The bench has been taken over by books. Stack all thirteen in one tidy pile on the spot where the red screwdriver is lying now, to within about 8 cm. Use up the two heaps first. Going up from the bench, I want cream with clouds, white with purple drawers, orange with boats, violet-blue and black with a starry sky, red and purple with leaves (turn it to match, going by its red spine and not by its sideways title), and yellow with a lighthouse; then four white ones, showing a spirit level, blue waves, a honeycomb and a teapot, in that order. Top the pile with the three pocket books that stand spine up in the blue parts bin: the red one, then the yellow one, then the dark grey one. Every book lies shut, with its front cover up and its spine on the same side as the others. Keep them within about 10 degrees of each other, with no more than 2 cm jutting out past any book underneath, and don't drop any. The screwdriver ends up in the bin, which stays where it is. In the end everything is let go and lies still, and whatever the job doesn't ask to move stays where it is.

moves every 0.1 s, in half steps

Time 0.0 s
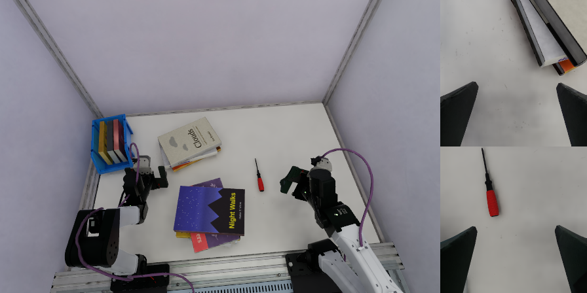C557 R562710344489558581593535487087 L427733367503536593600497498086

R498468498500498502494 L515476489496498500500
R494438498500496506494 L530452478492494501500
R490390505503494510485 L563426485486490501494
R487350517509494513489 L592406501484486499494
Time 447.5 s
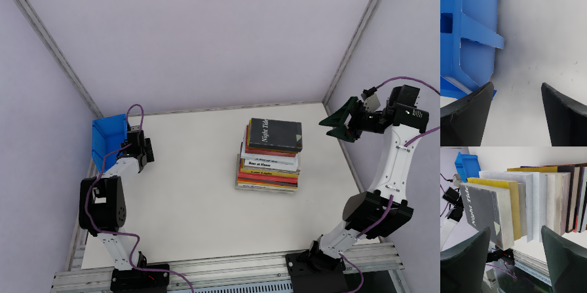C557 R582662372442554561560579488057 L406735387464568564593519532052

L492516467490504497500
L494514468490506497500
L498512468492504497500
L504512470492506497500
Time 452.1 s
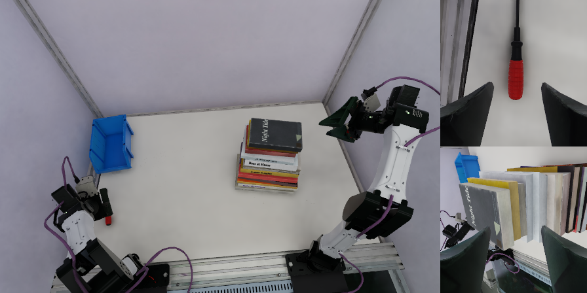C557 R582662372442554561560579488057 L382732325480582553595503531052

L497510508502504496500
L499508510502504496500
L499506510
L499506510
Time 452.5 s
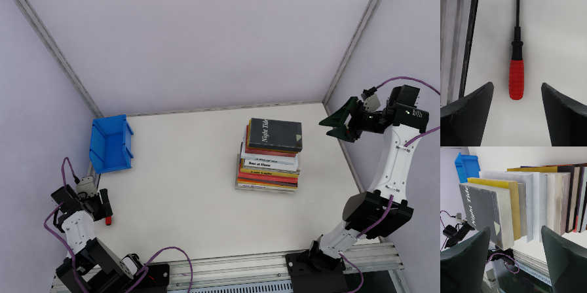C557 R582662372442554561560579488057 L382732325481582553595503530052

L499506510
L497504510
L497500508
L495496508
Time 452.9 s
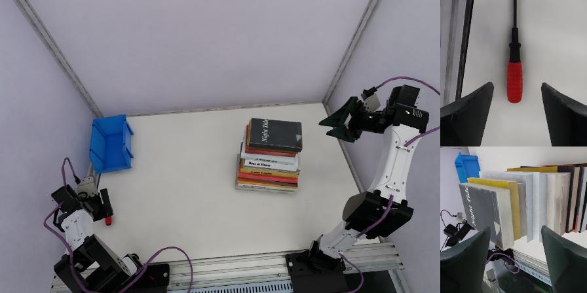C557 R582662372442554561560579488057 L383734326483583553596501529052

L496494506
L498496504
L498496502
L498496502
L498496502
hold
L498496502
L498496502
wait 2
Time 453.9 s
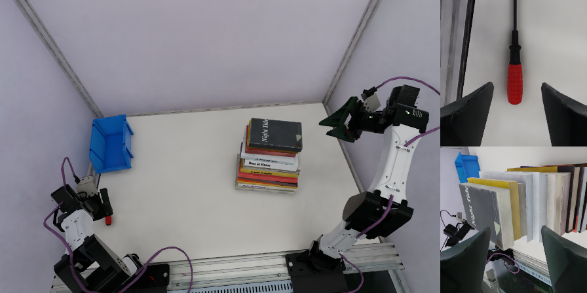C557 R582662372442554561560579488057 L382733326483582554596501529052

hold
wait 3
L500514498
L498528496
L498540496
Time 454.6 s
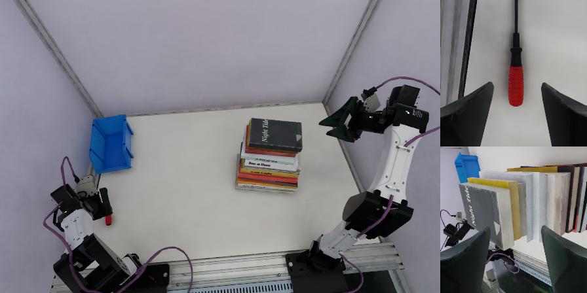C557 R582662372442554561560579488057 L382734327482582555596501529052

L501552492
L503560486500498500500
L505560486
L503544490500498500478
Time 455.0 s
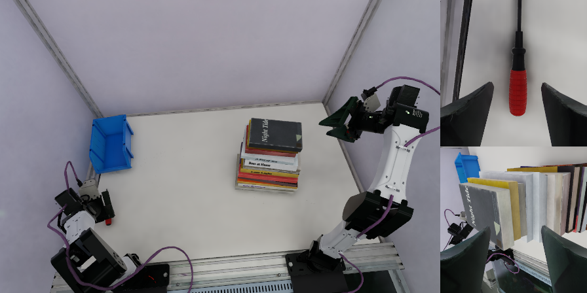C557 R582662372442554561560579488057 L381740326482582554595501530049

L502526494500500500478
L502516496500500500485
L505514492
L507514490
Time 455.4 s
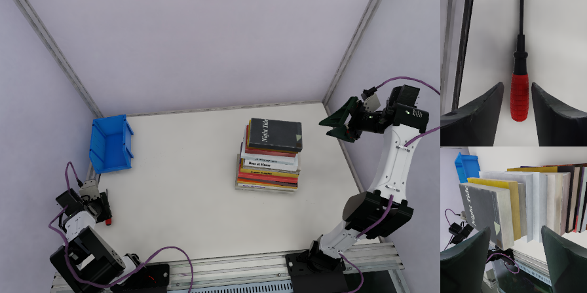C557 R582662372442554561560579488057 L381741327481582555595502530030

L507516490
L509516489
L509512491498500498470
L504506494500500500470
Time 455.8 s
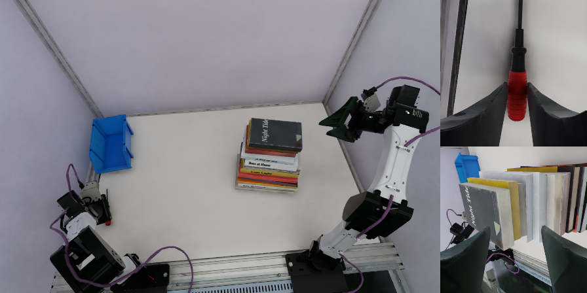C557 R582662372442554561560579488057 L381743326482582554595501530020

L502502500500500500481
L502502498500500500481
L502502498500500500481
hold
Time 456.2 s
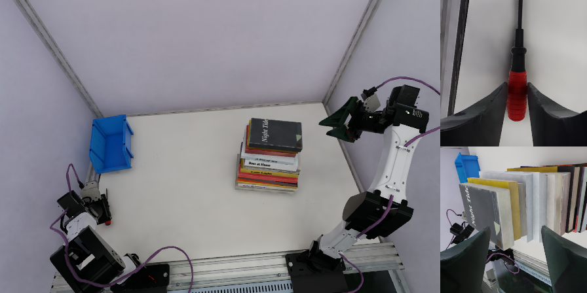C557 R582662372442554561560579488057 L381743326482582555595502530020

hold
L502482496
L502462496
L504442498
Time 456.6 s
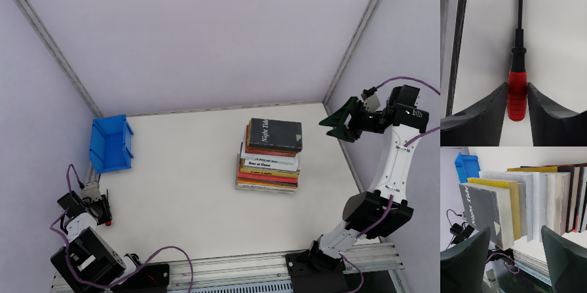C557 R582662372442554561560579488057 L382742325482582554595501530020

L498424502
L491430509
L491448509
L496472504
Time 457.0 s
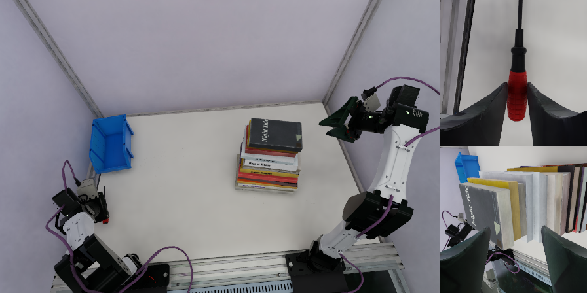C557 R582662372442554561560579488057 L382736325482582554595501530020

L498478504
L493476508
L491474509
L489476511
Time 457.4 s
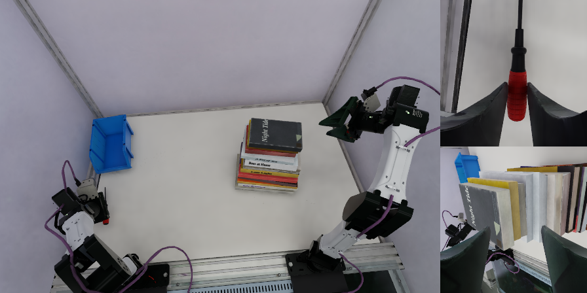C557 R582662372442554561560579488057 L382735325483583553595501530020

L491480509
L496490504
hold
hold
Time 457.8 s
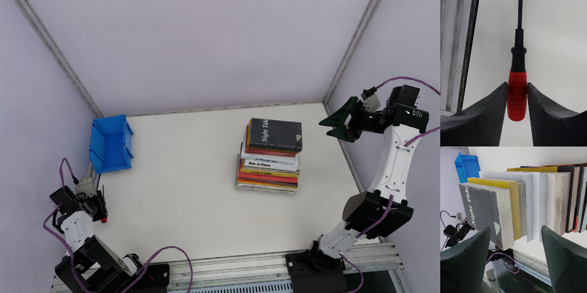C557 R582662372442554561560579488057 L382733325482582554595501530020

hold
hold
L499474512
L498448522
L496424554500502500490
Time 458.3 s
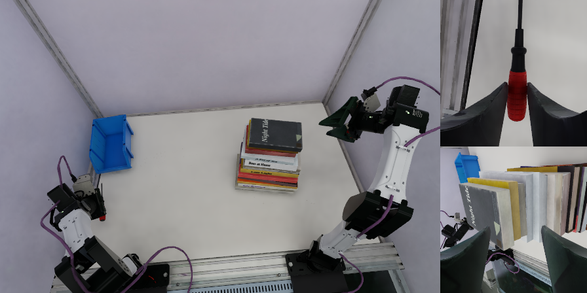C557 R582662372442554561560579488057 L381728328481581555596502529020

L498416578500504500490
L504440585494504496490
L506470577490500493490
L505490567489496491490
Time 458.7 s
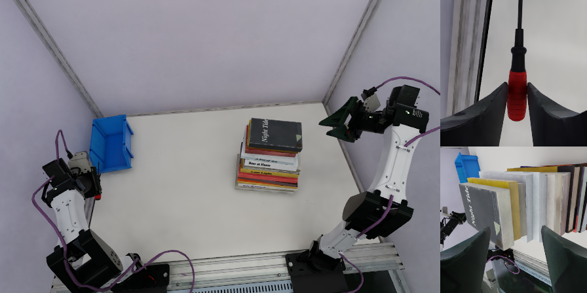C557 R582662372442554561560579488057 L380715343483579559597503524020

L503498568488496493490
L498496576492498495490
L496498582494498498490
L494504582494498498490
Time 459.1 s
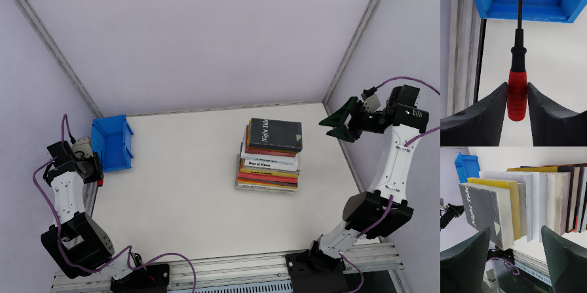C557 R582662372442554561560579488057 L380712356485580558597502523020

L494510586494498498490
L492512586
L492522586494498500490
L492528586494500500490
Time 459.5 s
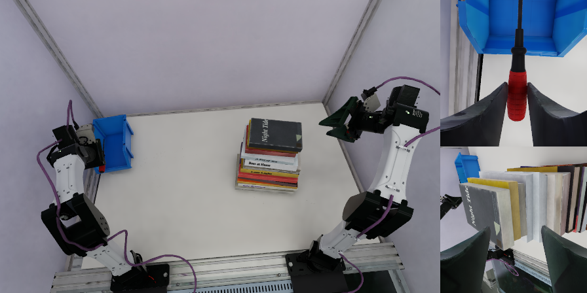C557 R582662372442554561560579488057 L378712370486581558598501521020

L492532584
L492544582
L490552578496500500490
L491558574
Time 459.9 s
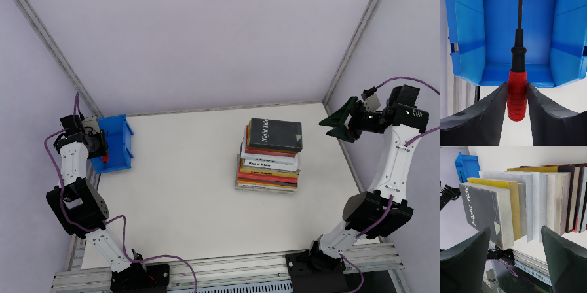C557 R582662372442554561560579488057 L377717383488581557598501519020

L489570567
L489576563
L490574557502500502490
L491570545
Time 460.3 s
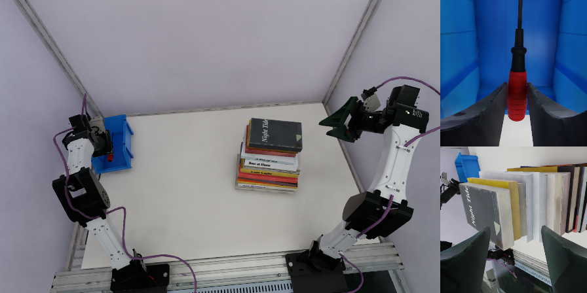C557 R582662372442554561560579488057 L376728389490583554598500519020

L491560537506500504490
L492548529506498504490
L496550522
L499556514
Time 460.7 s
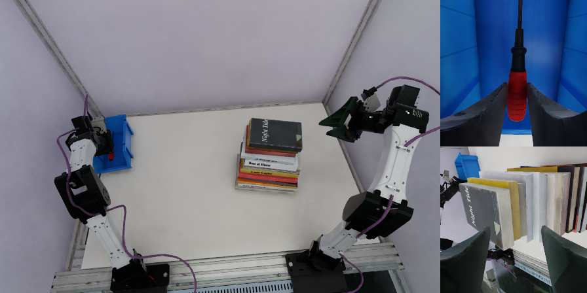C557 R582662372442554561560579488057 L374731393488581557598501519020

L504560506
L504556502
L506554500
L506552500
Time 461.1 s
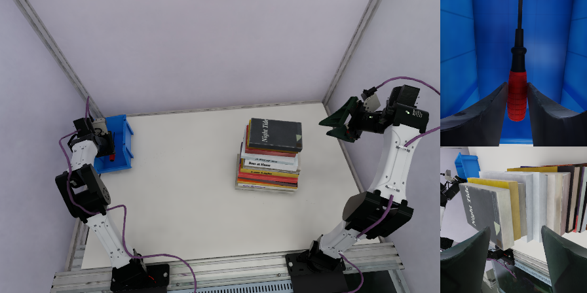C557 R582662372442554561560579488057 L374734394488581558598501519020

L506554500
L506558498
L506554498
L506548498
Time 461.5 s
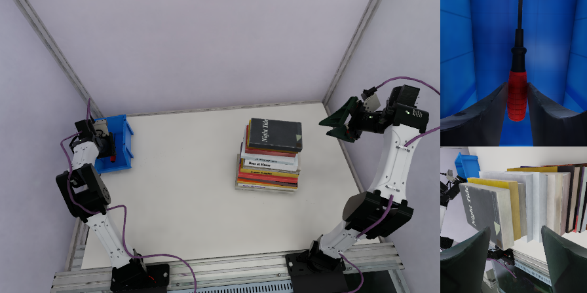C557 R582662372442554561560579488057 L374737394488581558598501519020

L506542498
L506538498
L506538498
L506538496
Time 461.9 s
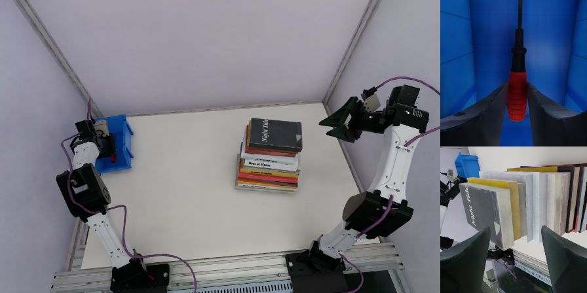C557 R582662372442554561560579488057 L374738394488581558598501519020

L506536496
L504524496
L500508500
hold
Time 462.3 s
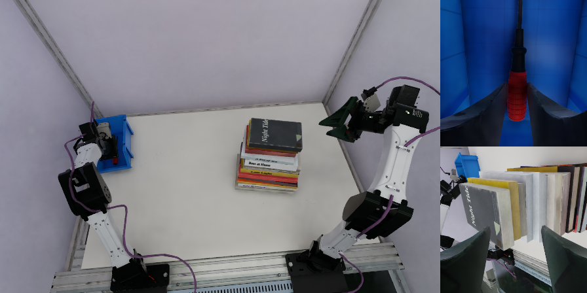C557 R582662372442554561560579488057 L375742394488582556598502519020

hold
L500500498500500500519
L500500498500500500519
L500500498500500500518
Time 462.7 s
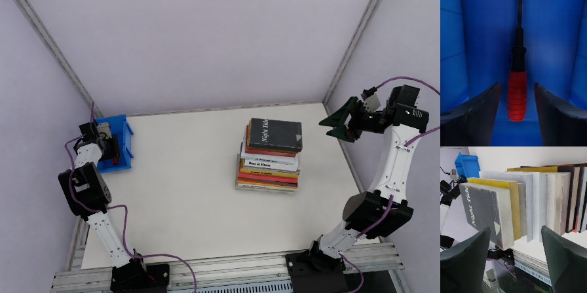C557 R582662372442554561560579488057 L375742394487582556598502519037

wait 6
L502480498
L502462494
L503432488
L505402480
